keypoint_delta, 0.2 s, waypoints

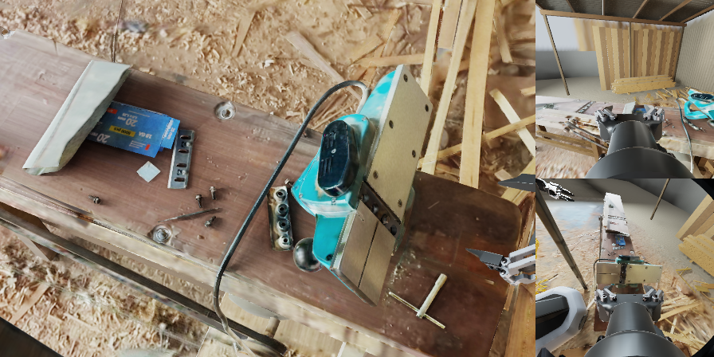R 257 688 290, -49 74 47, 49 -21 85, 90. L -383 683 263, 16 25 95, 99 0 -17, 90. Camera 941, 0 90 44, 100 0 0

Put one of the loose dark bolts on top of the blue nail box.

R489500508501500498500500499
